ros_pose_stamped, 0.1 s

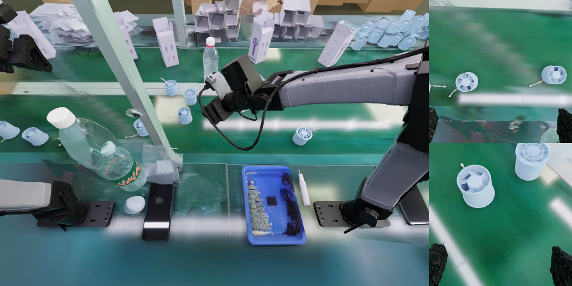R 328 6 117, 46 55 -69, 77 -64 -1, 80. L 276 441 306, 44 -2 -90, 0 -100 2, 94. Camera -84 3 556, 52 0 -85, 0 -100 0
right_pose: {position: {x: 0.3284, y: 0.0058, z: 0.1174}, orientation: {x: -0.834, y: -0.388, z: -0.353, w: 0.168}}
right_gripper: {position: 0.0801}
left_pose: {position: {x: 0.2765, y: 0.4408, z: 0.3058}, orientation: {x: 0.974, y: 0.003, z: 0.226, w: 0.009}}
left_gripper: {position: 0.0940}

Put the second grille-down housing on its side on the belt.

right_pose: {position: {x: 0.3504, y: 0.0796, z: 0.1397}, orientation: {x: -0.750, y: -0.372, z: -0.487, w: 0.248}}
right_gripper: {position: 0.0795}
left_pose: {position: {x: 0.2764, y: 0.4407, z: 0.3059}, orientation: {x: 0.974, y: 0.003, z: 0.227, w: 0.009}}
